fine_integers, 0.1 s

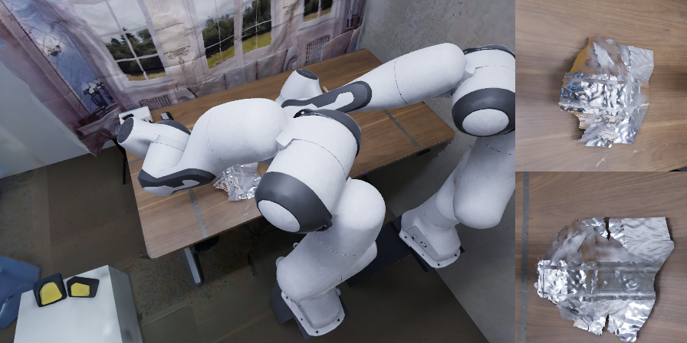R 463 188 237, 0 44 -90, 0 -90 -44, 58. L 446 453 259, -1 -46 -89, -1 -89 46, 57. Camera -74 467 1017, 48 -22 -85, -41 -91 0
46277,18802,23723,-26910,24,27,5844,44567,45328,25918,26648,-93,-63,5705

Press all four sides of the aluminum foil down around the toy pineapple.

46809,18555,21645,-26882,14,59,3292,45599,44697,24634,26511,6,2,3299
